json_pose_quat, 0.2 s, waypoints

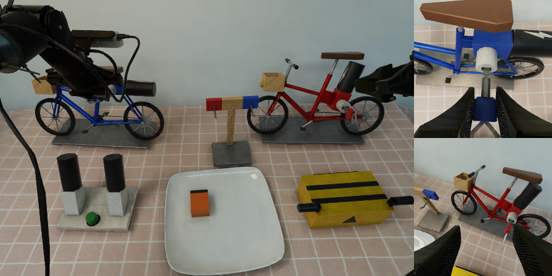R 412 -277 271, 75 29 -59, 37 -93 1, 61. L 504 265 183, 45 2 -89, -4 -100 -4, 23. Camera 15 16 541, 70 1 -72, 0 -100 -2
{"right": {"position": [0.412, -0.277, 0.271], "rotation": [0.081, -0.877, -0.169, -0.443], "gripper": 0.061}, "left": {"position": [0.504, 0.265, 0.183], "rotation": [0.013, -0.973, 0.022, -0.230], "gripper": 0.023}}

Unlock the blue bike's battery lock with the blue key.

{"right": {"position": [0.413, -0.277, 0.271], "gripper": 0.062}, "left": {"position": [0.512, 0.265, 0.181], "rotation": [0.014, -0.973, 0.022, -0.231], "gripper": 0.000}}
